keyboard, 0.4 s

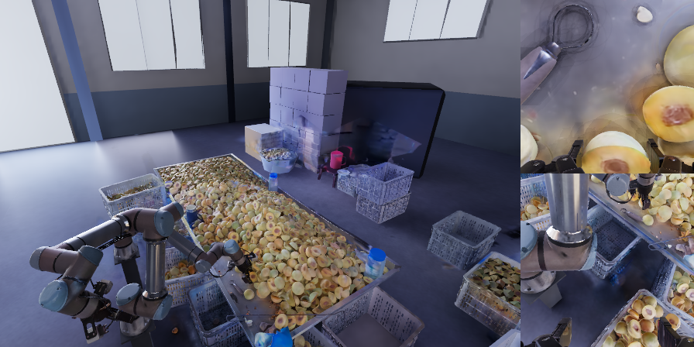R -512 900 662, 29 87 39, 93 -17 -32, 87. L -54 1264 1209, 38 92 13, 9 -17 98, 68. Camera 1685, 0 41 91, 100 0 0

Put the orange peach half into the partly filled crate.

L> a94 r32 w45 k5 q16 j7 x1
